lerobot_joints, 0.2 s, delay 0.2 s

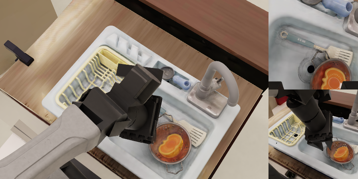R joints -9 59 40 -44 9 -31, 197 -80 80, 41 -22 -89, 28 -90 35, 27. Camera 22 -169 850, 31 22 -93, 59 -81 0
{"j1.pos": -8.7, "j2.pos": 59.0, "j3.pos": 39.5, "j4.pos": -44.2, "j5.pos": 8.9, "j6.pos": -31.4, "grip.pos": 37}

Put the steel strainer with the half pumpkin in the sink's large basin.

{"j1.pos": -6.8, "j2.pos": 55.2, "j3.pos": 50.3, "j4.pos": -59.2, "j5.pos": 9.8, "j6.pos": -29.8, "grip.pos": 36}
